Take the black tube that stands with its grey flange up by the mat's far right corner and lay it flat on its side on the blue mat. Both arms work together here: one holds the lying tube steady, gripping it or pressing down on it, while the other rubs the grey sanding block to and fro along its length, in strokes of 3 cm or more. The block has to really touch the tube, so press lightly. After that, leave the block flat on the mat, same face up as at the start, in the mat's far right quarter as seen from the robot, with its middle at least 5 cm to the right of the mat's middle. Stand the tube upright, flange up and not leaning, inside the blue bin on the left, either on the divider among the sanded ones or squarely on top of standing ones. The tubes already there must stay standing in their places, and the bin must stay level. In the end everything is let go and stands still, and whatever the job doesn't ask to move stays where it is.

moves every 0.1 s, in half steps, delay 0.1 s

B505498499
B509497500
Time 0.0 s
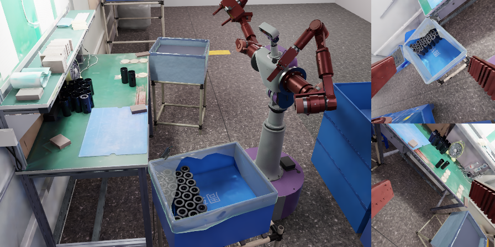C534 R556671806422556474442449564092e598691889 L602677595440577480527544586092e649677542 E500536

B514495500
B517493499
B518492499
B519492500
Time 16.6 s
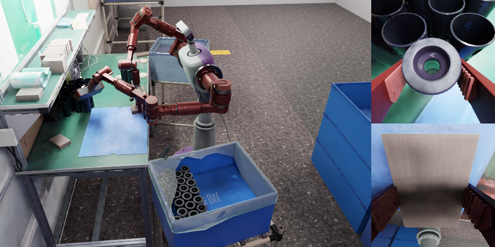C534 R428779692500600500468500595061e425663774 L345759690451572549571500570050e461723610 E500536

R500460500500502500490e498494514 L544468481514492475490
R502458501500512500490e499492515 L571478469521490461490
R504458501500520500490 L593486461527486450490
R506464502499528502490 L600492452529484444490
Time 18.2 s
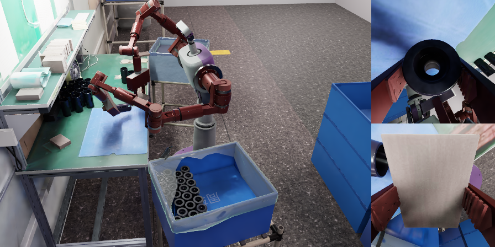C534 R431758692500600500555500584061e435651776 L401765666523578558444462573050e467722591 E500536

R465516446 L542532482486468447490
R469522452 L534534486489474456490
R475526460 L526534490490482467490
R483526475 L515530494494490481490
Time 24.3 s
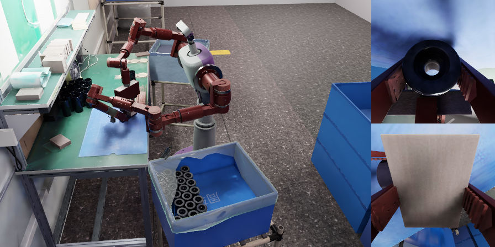C534 R418768671499600499557501582061e420684761 L410778663540572557419499559050e466728594 E500536

R508500513
R507500511e487510513
R505500510e487512513
R505502510
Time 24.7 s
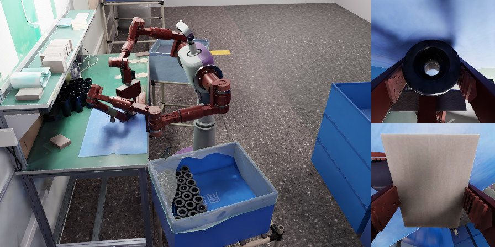C534 R419767673499600499557501582061e418684764 L410778663540572557419499559050e466728594 E500536

R505502510
R506500508
R504500508
R504500508
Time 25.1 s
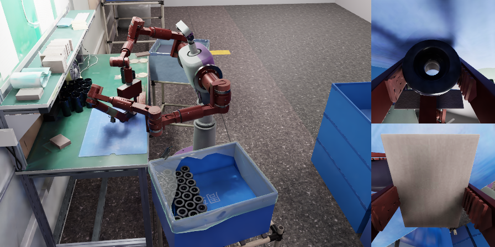C534 R420768675499600499557501582061e417684766 L410778663540572557419499559050e466728594 E500536

R504500506
R503500505
R501500504e492512506
R501502504e492512506
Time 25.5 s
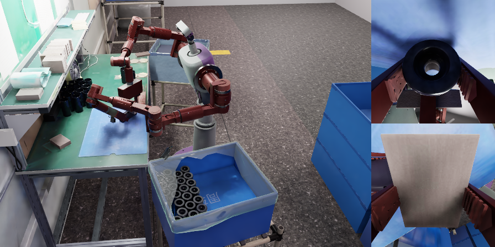C534 R421768676499600499557501582061e417684767 L410778663540572557419499559050e466728594 E500536

R503502503
R503500503
R503500505
R503500505
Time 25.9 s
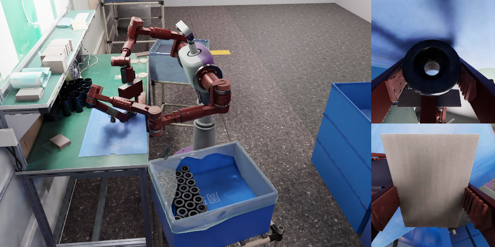C534 R422768677499600499557501582061e416685767 L410778663540572557419499559050e466728594 E500536

R503500505
R503500505
R503500505
R503500505
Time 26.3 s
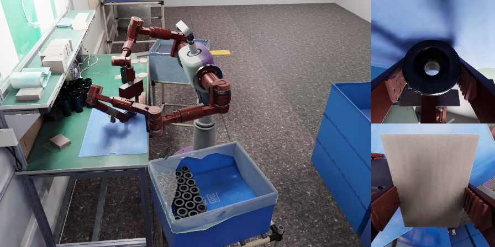C534 R422768678499600499557501582061e416684768 L410778663540572557419499559050e466728594 E500536

R503502505
Re493512502
Re495512503
hold
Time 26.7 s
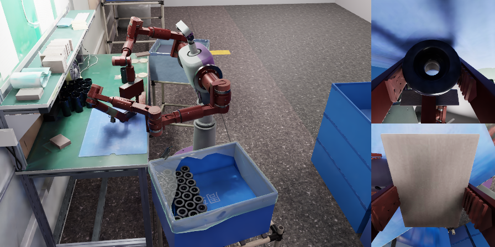C534 R423768678500600499557501582061e415685769 L410778663540572557419499558050e466728594 E500536

hold
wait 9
R499494504
R498488508
R477486512
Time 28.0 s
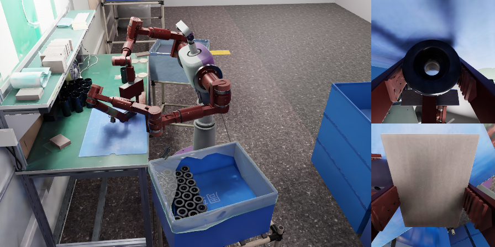C534 R423767679500600499557501582061e415685769 L410778663540572557419499558050e466728594 E500536

R458484514
R425488511
R399496507
R383506504 L497498495
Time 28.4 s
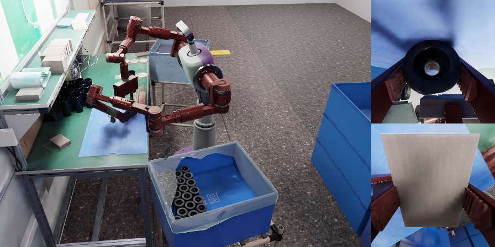C534 R408764681500600499556501583061e414686771 L410778663540572557419499558050e466728594 E500536

R379514503 L494496492
R396528502 L488482486
R417540502 L485466480
R444548503 L488436484
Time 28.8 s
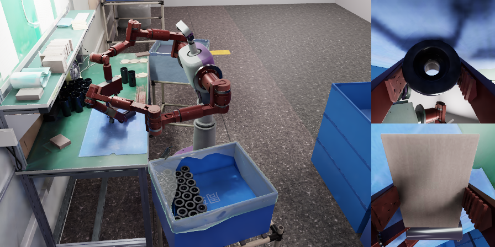C534 R387768682500600499557501582061e413691770 L409776660540572556419500558050e465726595 E500536

R466550502 L490414486
R483540501 L498398487
R493528502 L507392485501502504490
R497516501 L517410459499508515490
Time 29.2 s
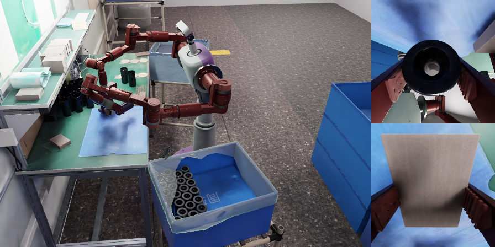C534 R381777682500600500557501582061e412696768 L408758657540572556419499559050e465717595 E500536

R499510502 L527430435498514520490
R499504502500500500514 L536454407498518527490
L544468390498520531490
R500500500500500500517 L547476381500520534490
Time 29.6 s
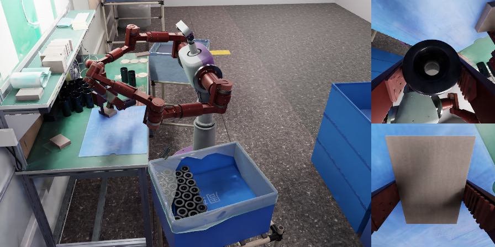C534 R381778683500600499557501582075e412697768 L416744640533580550429485569050e474710579 E500536

R500502500500500500511 L547478381499520535490
R501496498 L548478379497520535490
R500492500 L548476379498520533490
R500474500 L549478381498520533490
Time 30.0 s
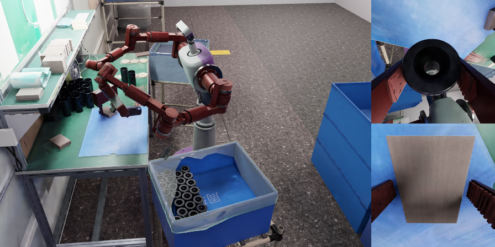C534 R381778683500600500557501582086e412697768 L424740618521586546445471579050e488711561 E500536

R500456500 L549478381498520533490
R509434511 L547478381498520533490
R520422523 L549478381498520533490
R534416545 L549478381498520533490
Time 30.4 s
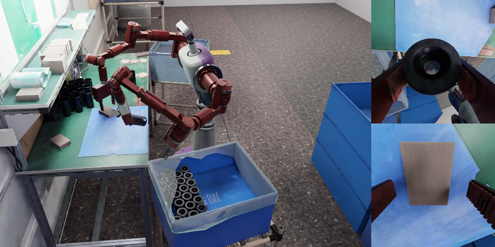C534 R382768684500600500557500582086e412692771 L434735593506590542468461587050e506713547 E500536

R549418562 L549478381498520533490
R550426567e491458581 L549478381500520534490
R549434564e495464574 L549478381500520534490
R534454545 L548478383498518533490
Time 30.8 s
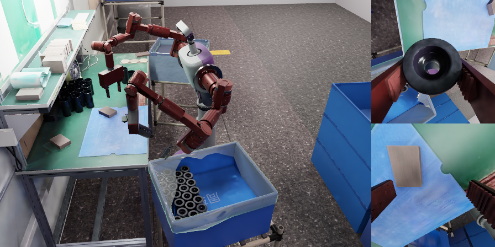C534 R394751698500600500557500582086e411681785 L446730565487590542497457590050e526717539 E500536

R520470528 L550478384498518533490
R508488513 L558486399498518533490
R501498504 L566496414496516530490e590514487
L583514445494514525490e614524491
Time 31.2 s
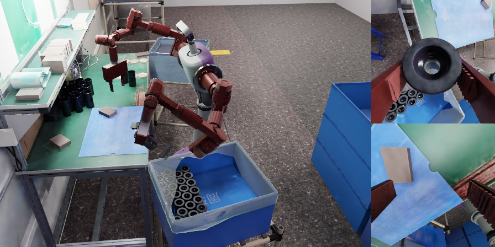C534 R396747702499600500557500582086e411678791 L456727546473586543518461590050e541720536 E500536

L596528470493510523490
L608542491491508522490
L616550504491506522490
L622554508491504520490
